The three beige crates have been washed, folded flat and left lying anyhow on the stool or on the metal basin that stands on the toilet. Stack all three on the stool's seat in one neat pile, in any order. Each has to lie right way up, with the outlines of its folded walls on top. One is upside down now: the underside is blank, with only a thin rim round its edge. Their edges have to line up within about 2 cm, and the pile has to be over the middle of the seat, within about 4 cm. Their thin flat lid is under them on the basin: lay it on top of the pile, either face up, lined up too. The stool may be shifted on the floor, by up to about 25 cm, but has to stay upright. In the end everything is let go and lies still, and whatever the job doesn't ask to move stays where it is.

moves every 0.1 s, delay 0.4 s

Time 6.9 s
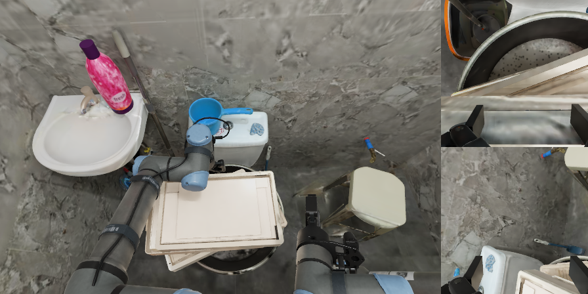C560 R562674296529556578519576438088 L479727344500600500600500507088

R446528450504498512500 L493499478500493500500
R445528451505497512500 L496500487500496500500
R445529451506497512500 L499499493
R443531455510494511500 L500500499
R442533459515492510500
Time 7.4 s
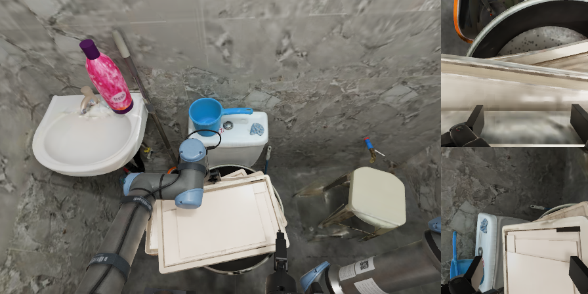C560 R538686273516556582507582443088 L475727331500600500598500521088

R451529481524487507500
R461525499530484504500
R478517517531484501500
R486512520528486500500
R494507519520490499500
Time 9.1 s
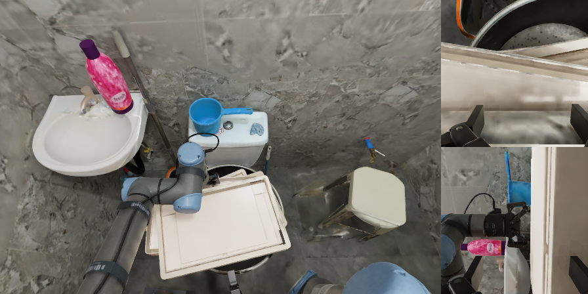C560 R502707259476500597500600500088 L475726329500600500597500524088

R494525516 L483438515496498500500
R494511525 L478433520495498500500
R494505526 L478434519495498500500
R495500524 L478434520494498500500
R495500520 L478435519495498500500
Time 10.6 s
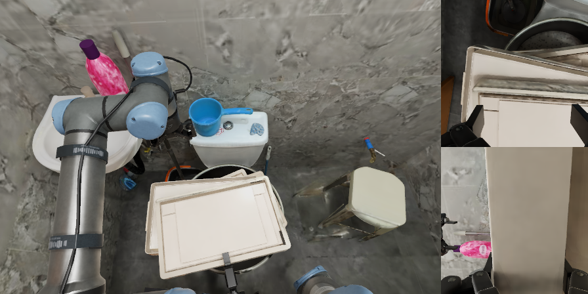C560 R498721271476496597499600503062 L458666343500599487596504528088

hold
R500492501
R501485502499500500490
R502474504498500499490
R502470505497500499490
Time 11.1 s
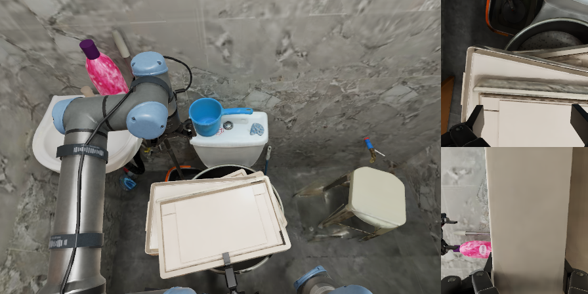C560 R498721271476496597499600504062 L458666343500599486596504528088

R502472505
R501478503
R501489502
R500495501
hold
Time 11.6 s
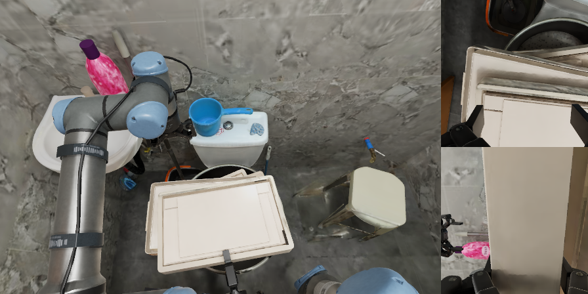C560 R499712272476499597500600501061 L458666343500599486596504528088

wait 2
R507499506499501500490
R514498512499502500490
R530495524499504500490
R540494532500505499490
R554488541500508499490
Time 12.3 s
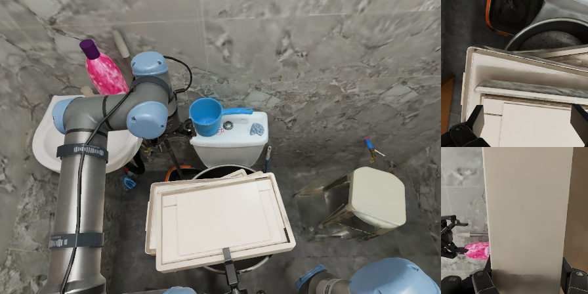C560 R499708273476499597499600500061 L458666343500599486596504528088

R558484544500509500490
R563478545500512500490
R562475545500513500490
R563473544500515500490
R562472543500515500490
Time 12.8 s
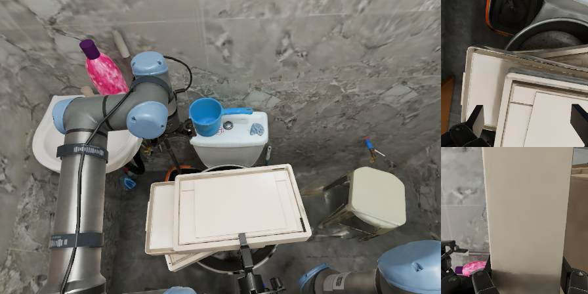C560 R518704288485501599500600499061 L458666343500599486596504528088

R565477540500514500490
R568481538500514500490
R572492533500513500490
R574498529500513500490
R576509522500511500490
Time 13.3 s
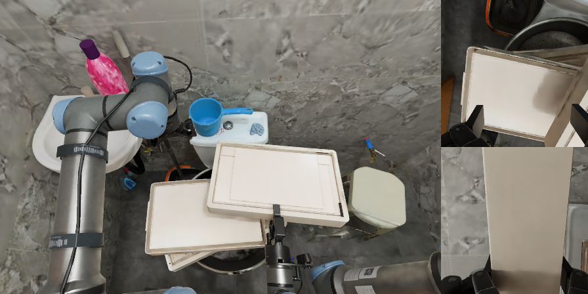C560 R546692308507501600500600500061 L458666343500599486596504528088

R577514518500511500490
R575523512500510500490
R574527509500509500490
R573532505500508500490
R573533503500507500490
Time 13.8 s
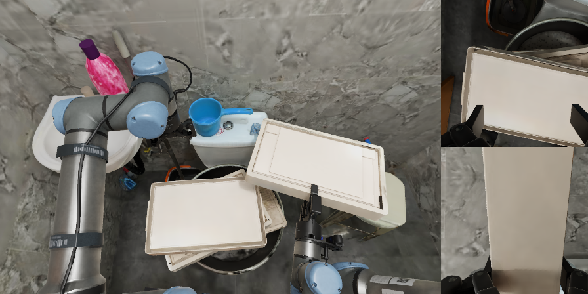C560 R576691320525500597500600500061 L458666343500599486596504528088

R572536502500507500490
R571538501500506500490
R568542499501506500490 L500509501
R566544497501505500490 L500517502501501499500
R562549495501504499490 L501531503502503499500
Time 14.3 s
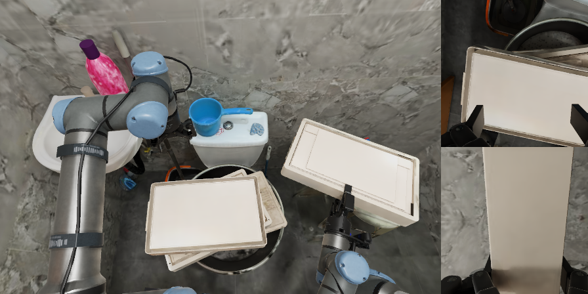C560 R609704324538500593500600500061 L458666343500599486596504528088

R560552493 L502536503503504499500
R555557490 L502550504503505500500
R552559488501500500490 L503558505504506500500
R546563485502498499490 L503566506505507500500
R542564484502497499490 L503567506505507500500
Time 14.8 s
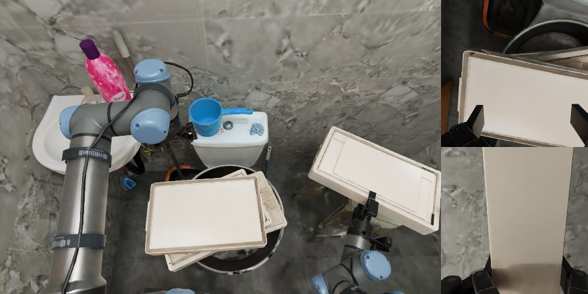C560 R639724323545499589500600501061 L459674344500599488596503527088

R538566482502496499490 L503566506505507500500
R537565483502497499490 L503566505504507499500
R533559484502497499490 L503555505503506499500
R529551486502497499490 L502546504503504499500
R520535490502497500490 L501532503502503500500
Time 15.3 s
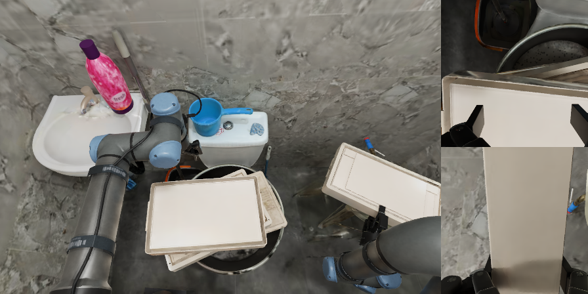C560 R661752318543498590501600502061 L460701346499600494598502517088

R515525492 L501527502502503500500
R506510497 L501515501
R503503499 L500507500
R500498501
R500498501
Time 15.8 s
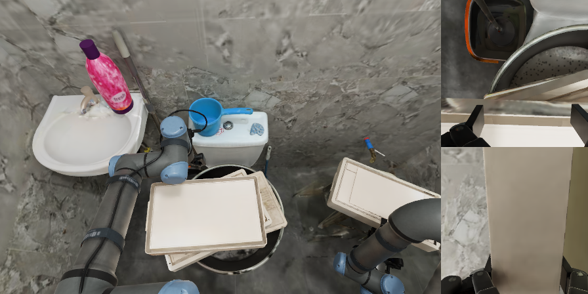C560 R674776311538496592502600504061 L461723349500600499599500510088

R500498501
hold
hold
hold
hold
hold
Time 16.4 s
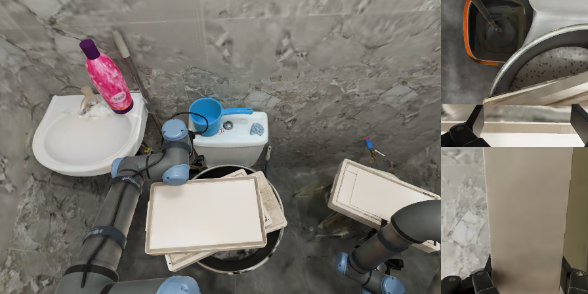C560 R675778311538495592502600505061 L461725349500600500600500509088

R499506498
R498512496501500499490
R498519495
R499521496
R500522498
R500520499
R500517500
R500515500
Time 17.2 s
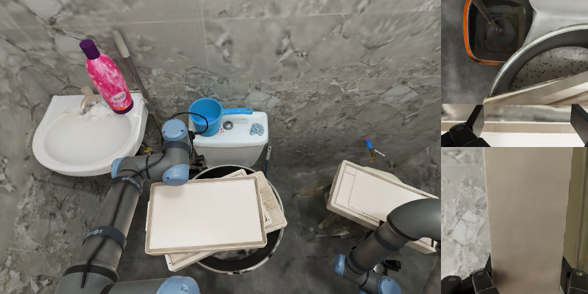C560 R675782310538494592502600506061 L461725349500600500600500509088

R500510500
R500506499
R500502499
hold
hold
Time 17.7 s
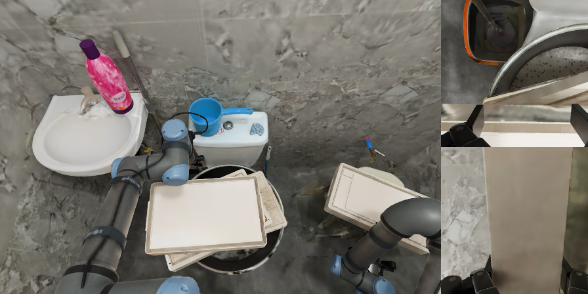C560 R675790310538493592503600506060 L461725349500600500600500509088

hold
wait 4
R499500499501500500520
R499500499501500500520
R497500494500499500520
R496500490498499501512
